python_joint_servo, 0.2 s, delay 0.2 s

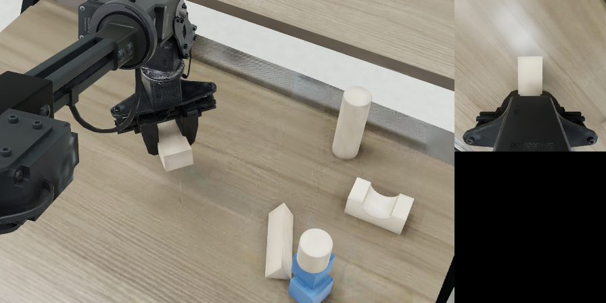R joints 15 20 3 2 67 -37, 346 100 80, -1 0 -100, 79 -61 -1, 28. Camera 33 -166 573, 52 33 -79, 53 -85 0
arm.servo_j([0.257, 0.347, 0.054, 0.031, 1.173, -0.653])
arm.gripper.move(0.028)

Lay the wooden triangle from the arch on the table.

arm.servo_j([0.417, 0.368, 0.050, 0.033, 1.144, -0.369])
arm.gripper.move(0.014)
